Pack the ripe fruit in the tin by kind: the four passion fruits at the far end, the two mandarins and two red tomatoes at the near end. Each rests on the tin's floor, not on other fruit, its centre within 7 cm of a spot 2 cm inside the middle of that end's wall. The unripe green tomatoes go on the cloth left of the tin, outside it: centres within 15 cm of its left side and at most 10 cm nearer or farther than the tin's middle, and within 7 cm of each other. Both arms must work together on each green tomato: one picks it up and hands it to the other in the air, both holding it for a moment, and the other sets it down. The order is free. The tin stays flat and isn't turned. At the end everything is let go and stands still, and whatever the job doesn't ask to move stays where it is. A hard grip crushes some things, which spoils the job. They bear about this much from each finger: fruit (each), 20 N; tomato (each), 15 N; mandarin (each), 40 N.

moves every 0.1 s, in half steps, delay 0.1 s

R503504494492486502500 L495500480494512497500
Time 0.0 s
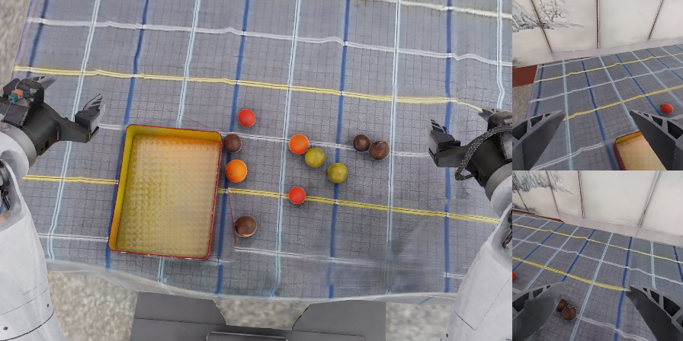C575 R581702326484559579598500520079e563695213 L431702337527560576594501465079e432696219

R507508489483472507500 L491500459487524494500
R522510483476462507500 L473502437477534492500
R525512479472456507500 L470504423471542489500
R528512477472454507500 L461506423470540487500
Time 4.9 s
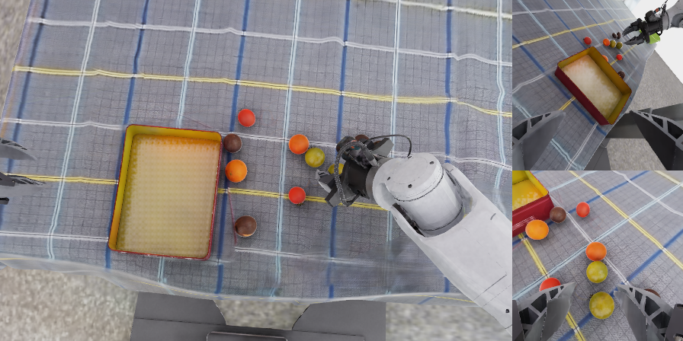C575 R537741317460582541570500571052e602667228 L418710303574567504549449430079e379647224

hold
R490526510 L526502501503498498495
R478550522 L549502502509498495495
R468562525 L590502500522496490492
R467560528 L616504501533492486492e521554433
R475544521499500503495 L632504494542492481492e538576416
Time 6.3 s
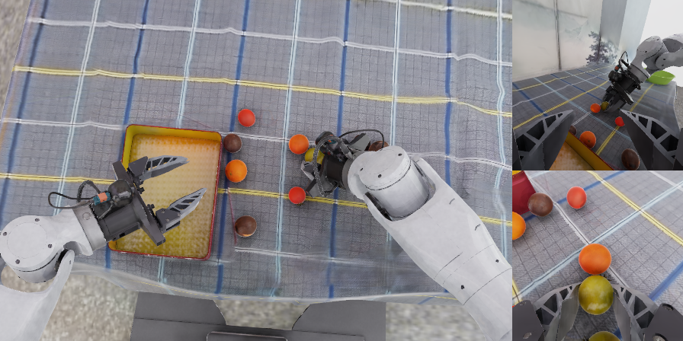C575 R530756323459582540570500571033e594674235 L480713304583524551554491416054e405679196

R500500500500500500492 L515500498
R500464500500500500492
R500428500500500500492
R499406505503500501495
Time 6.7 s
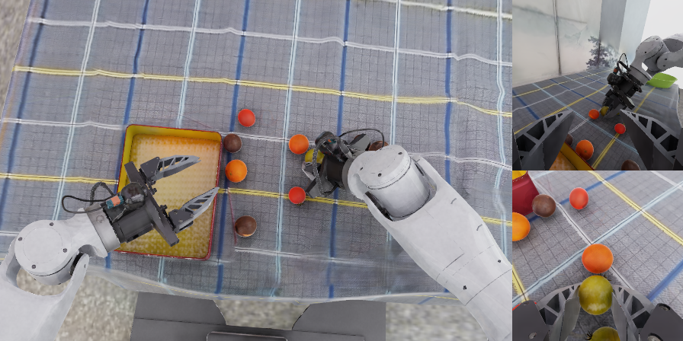C575 R530750322460583539571501571030e595673234 L484713304583521552554492416054e408681196

R500406504503500501506
R500442504
R501476506
hold
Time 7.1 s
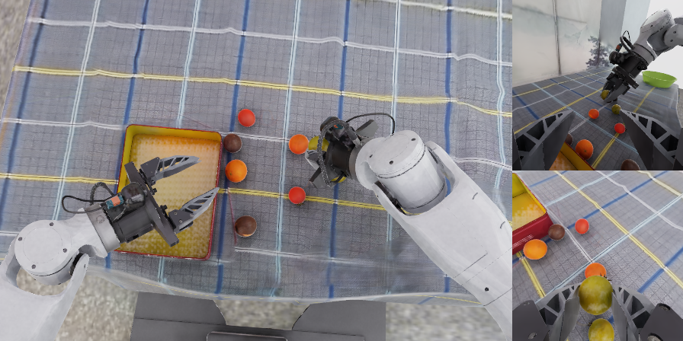C575 R530738324459582540571500571030e598669234 L484713304583521552554492416054e408681196

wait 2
R477488492494502510500
R457478485488504519500
R439466482479506532500
R431462480474508543500
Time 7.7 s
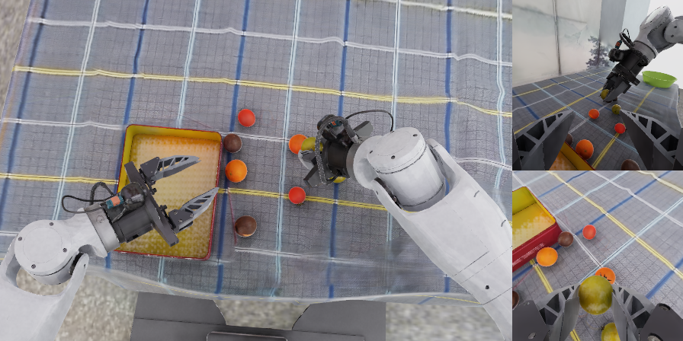C575 R524735321452580536571512569030e597671234 L483713304583521552554492416054e408681196

R436464484470510545500
R440468484468510546500
R443468484468512546500e485510506
R444470483467512547500e487510505
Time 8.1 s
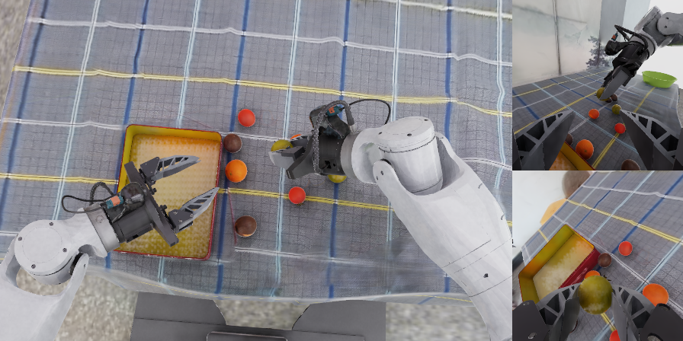C575 R510726317429567523565549558030e593675234 L483713304583521552554492416054e408681196

R442472483469510543500
R436466484470510545500
R439470482474508535500
R449476483481506527500e489508501
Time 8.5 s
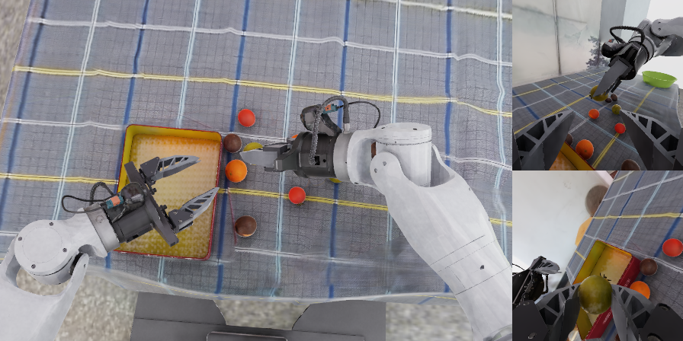C575 R496718313411544516546580537030e589678234 L483713304583521552554492416054e408681196

R470486492492504514500e502496503
R495504496
hold
hold
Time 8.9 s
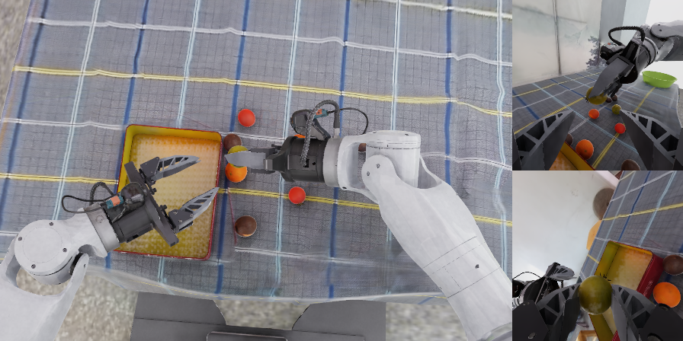C575 R493717312409539516542584533030e588679234 L483713304583521552554492416054e408682197

hold
L528500516
L555502531
L569504537
L566510536
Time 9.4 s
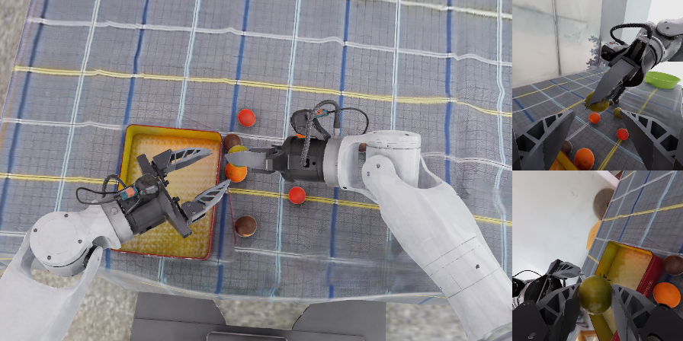C575 R493717312409539516542584534030e588679234 L491713309583521552554492416054e411685201

L550508527500502500495
L535506517500502500495
L517504509500500500494
L507502501497500499494
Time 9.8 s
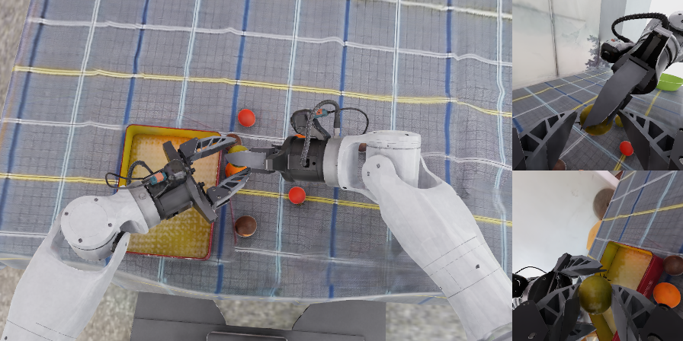C575 R493717312409539516542584534030e588679234 L498715313583521552554492416048e415689206

L502502499498500501494
L502500499500500500494
L502500499500500500494
L503500498500500500494
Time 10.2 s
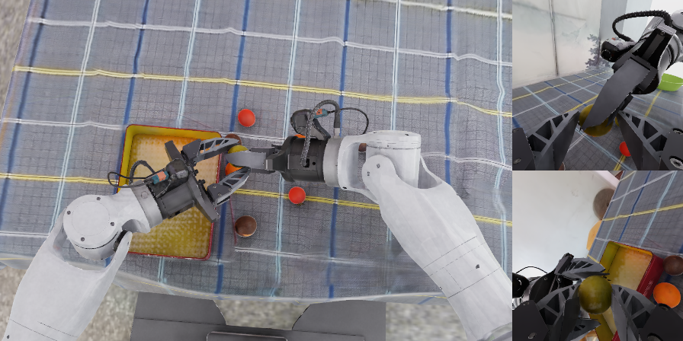C575 R493717312409539516542584534030e588679234 L498715314583521552554492416040e416689206

L503500498500500500494
L502500496500500500494
L502500499500500500494
L502500499500500500494
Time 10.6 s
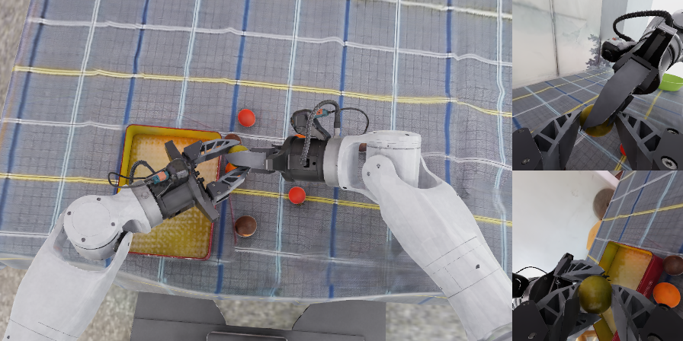C575 R493717312409539516542584534030e588679234 L498715314583521552555492417034e416689206

L502500499500500500494
L502500499500500500494
L502500499500500500495
R503500501500500500522 L502500499499502498506
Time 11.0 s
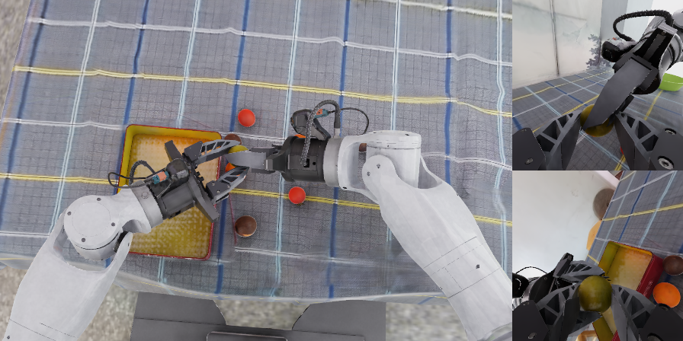C575 R493717312409539516542584534030e589679234 L498715314583522552555492417032e416689206

R503498501500500500522
R526490497500500500514
R549484493e544464496 L497500502
R583502492504502484500e564446487 L472498491
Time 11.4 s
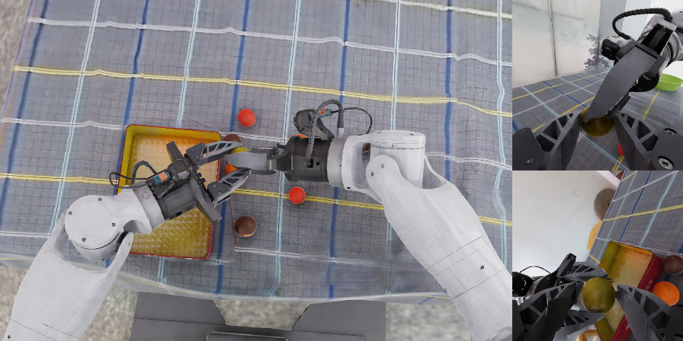C575 R497714311409538516541585533052e592676233 L499715313583521551554491416032e414688205

R604524489511502466500 L446494478
R599538492516504456500 L403512479495496512500
R584546494518504451500 L376530488489494520500
R571546492517502449500 L361544498481490531500
